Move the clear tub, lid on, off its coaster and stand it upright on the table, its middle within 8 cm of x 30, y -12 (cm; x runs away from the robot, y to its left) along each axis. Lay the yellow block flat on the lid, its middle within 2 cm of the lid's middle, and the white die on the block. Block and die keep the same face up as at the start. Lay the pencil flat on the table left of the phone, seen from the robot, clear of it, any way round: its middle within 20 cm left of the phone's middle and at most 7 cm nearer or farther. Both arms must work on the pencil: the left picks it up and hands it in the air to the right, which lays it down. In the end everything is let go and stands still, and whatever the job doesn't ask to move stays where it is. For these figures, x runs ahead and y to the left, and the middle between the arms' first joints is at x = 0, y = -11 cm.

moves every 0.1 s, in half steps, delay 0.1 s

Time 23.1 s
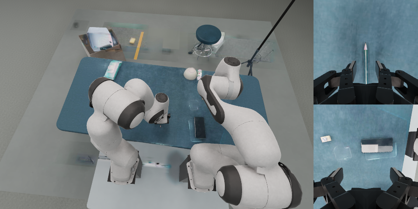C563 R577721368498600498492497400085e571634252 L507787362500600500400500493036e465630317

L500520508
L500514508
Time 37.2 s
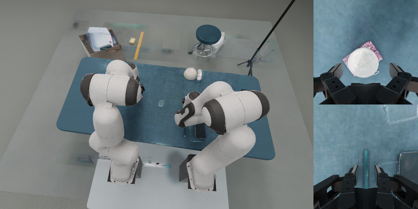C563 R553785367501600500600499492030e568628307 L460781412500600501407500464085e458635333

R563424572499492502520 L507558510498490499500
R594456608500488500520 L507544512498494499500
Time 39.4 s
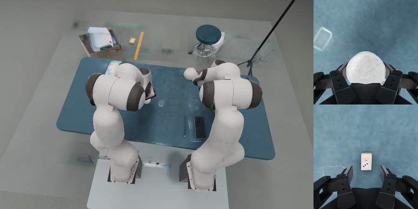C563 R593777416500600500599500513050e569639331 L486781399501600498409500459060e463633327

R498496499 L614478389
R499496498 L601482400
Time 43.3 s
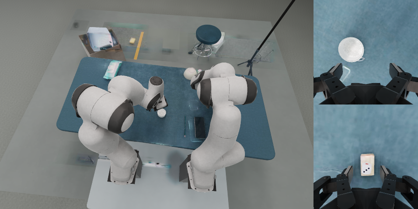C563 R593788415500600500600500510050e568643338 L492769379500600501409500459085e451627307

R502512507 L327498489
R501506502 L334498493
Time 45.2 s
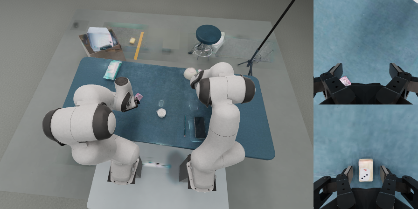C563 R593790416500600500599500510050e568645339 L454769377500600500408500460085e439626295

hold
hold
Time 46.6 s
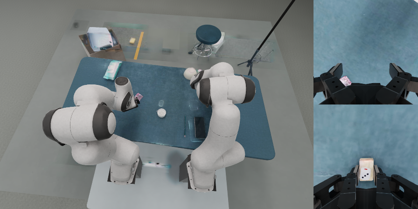C563 R593789416500600500599500510024e568644339 L454769378500600500408500460085e439626295

R502500501500500500476
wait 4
R502490501
R502480501
R498452499
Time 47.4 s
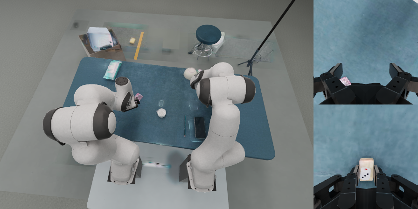C563 R592789416500600500599500510024e568644339 L454769377500600500408500460085e439626295

R499428498
R473406484
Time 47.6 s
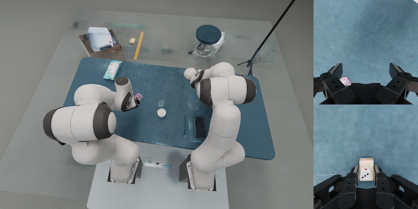C563 R592786416499600500599501511024e569642336 L454769378500600500408500460085e439626295

R446394470
R404418450
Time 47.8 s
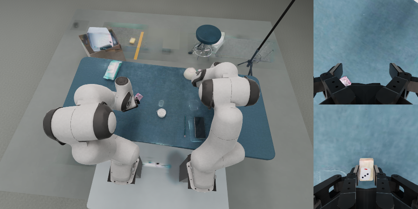C563 R591778416499600500599501511024e569639331 L454769378500600500408500460085e439626295

R375446436
R362476428
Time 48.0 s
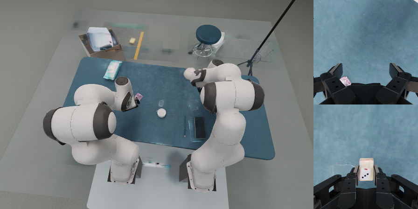C563 R582772413499600500599501511024e569635325 L454769378500600500408500460085e439626295

R363496426
R366502431
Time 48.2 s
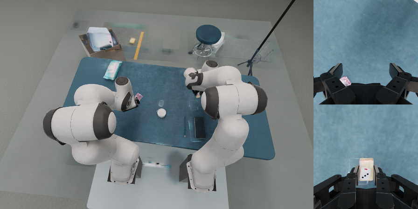C563 R571771407498600498599502511024e568633320 L454769378500600500408500460085e439626295

R370504437
R371502441505502497490
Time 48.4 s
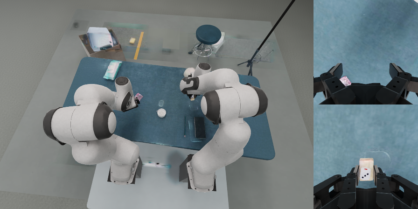C563 R561772402499600498599501511024e566631316 L454769378500600500408500460085e439626295

R371500443505502497490
R371498443505502497490
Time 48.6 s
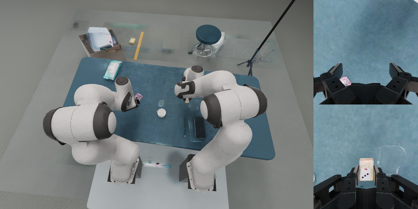C563 R550772397499600497599501511024e565631314 L454769378500600500408500460085e439626295

R370496445505502497490
R370496445507502498490
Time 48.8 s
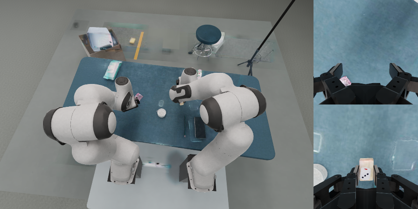C563 R540772392499600497599501511024e564630312 L454769378500600500408500460085e439626295

R370498447507502498490
R371500447506502500490
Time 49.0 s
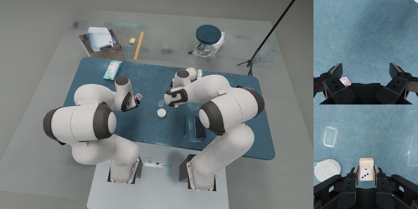C563 R530772388500600498599501511024e562630310 L454769378500600500408500460085e439626295

R373500448
R395516458
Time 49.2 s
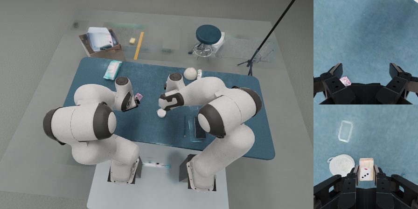C563 R520772383500600498599501511024e560630309 L454769378500600500408500460085e439626295

R417530470
R451544488
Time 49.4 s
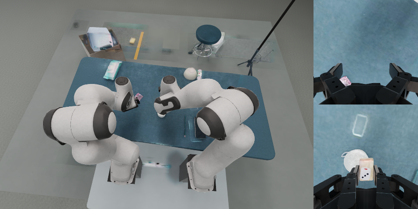C563 R513772379499600498599501512024e559630308 L454769378500600500408500460085e439626295

R475556501
R490556507
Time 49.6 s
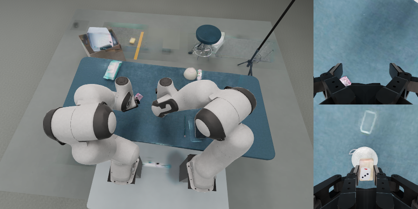C563 R511774378499600499599501512024e557630309 L454769378500600500408500460085e439626295

R493552510
R491542510
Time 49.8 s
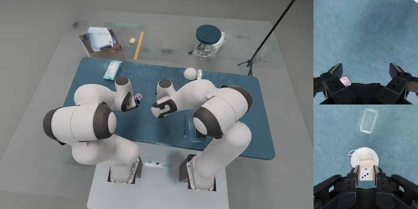C563 R511777378500600499599500512024e555631311 L454769378500600500408500460085e439626295

R489534511
R489524511
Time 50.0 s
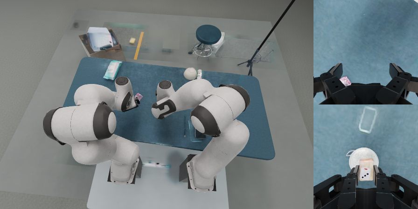C563 R511779378500600499599500512024e554632312 L454769378500600500408500460085e439626295

R487518511
R487516511
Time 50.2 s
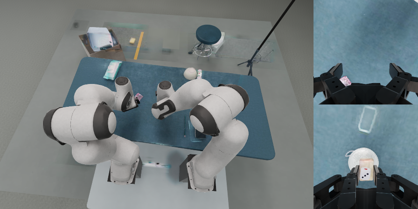C563 R511779378500600499599500512024e554632313 L454769378500600500408500460085e439626295

R487514511
R487514511
R487514511
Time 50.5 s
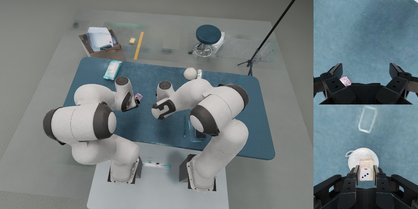C563 R511779378500600499599500512024e554632313 L454769378500600500408500460085e439626295

R487514509
R490512507
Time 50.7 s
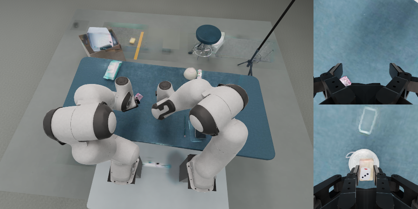C563 R511780378500600500599500511024e553633314 L454769378500600500408500460085e439626295

R492508506
R492502506
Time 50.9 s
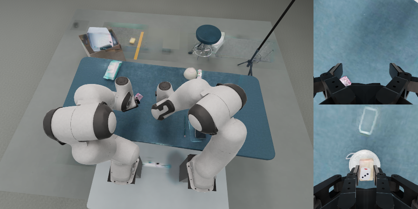C563 R510781379500600500599500511024e553633314 L454769378500600500408500460085e439626295

R495498503
R498496501
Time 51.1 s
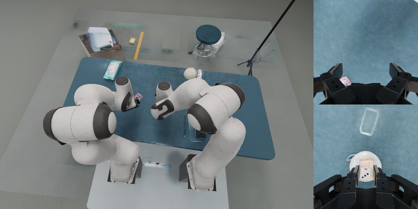C563 R510782379500600500599500510024e552634315 L454769378500600500408500460085e439626295

hold
R503498497
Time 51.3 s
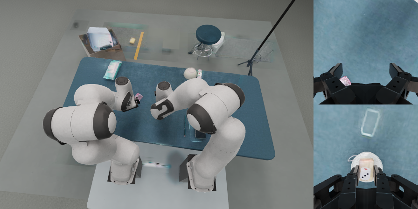C563 R509781379500600500599500510024e552634315 L454769378500600500408500460085e439626295

R503498497
R503498497
R503498497
R503498497
R505498497
R505498497
R505498497498500499526
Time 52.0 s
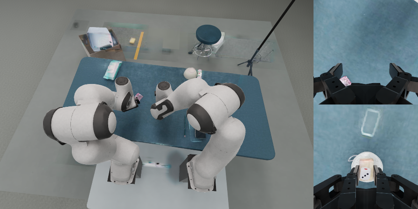C563 R509781379500600500599500510024e552634315 L454769378500600500408500460085e439626295

R503498497498500499526
R503498497498500499526
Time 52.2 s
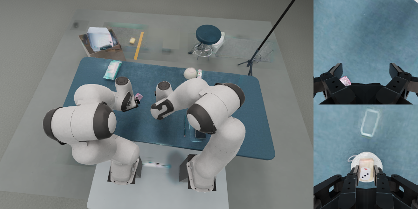C563 R510782379500600500600500510032e552634315 L454769378500600500408500460085e439626295

R501498498500500500518
R501496498500500500507
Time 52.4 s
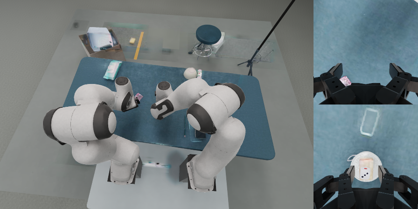C563 R510782379500600500600500510050e552634315 L454769378500600500408500460085e439626295

R500496500
hold
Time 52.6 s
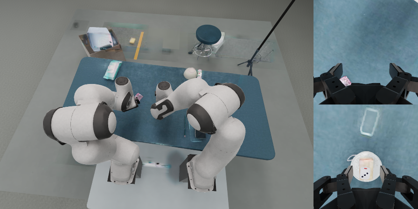C563 R510781379500600500600500510050e552634315 L454769378500600500408500460085e439626295

hold
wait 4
R501490498
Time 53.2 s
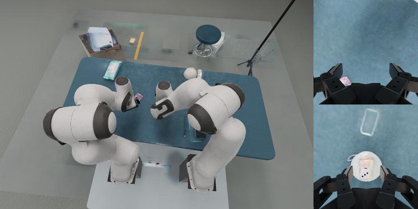C563 R510781379500600500600500510050e552633315 L454769378500600500408500460085e439626295

R501482498
R502456499
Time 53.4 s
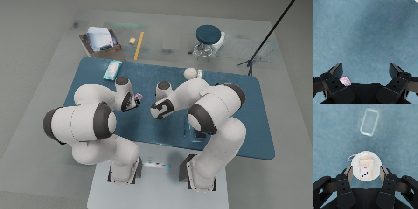C563 R510780379500600499600500510050e553633314 L454769378500600500408500460085e439626295

R502432501
R502412501
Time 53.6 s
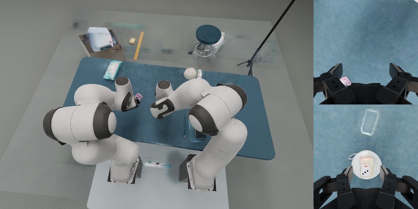C563 R509777379500600499600500510050e555632312 L454769378500600500408500460085e439626295

R501400502
R503418503
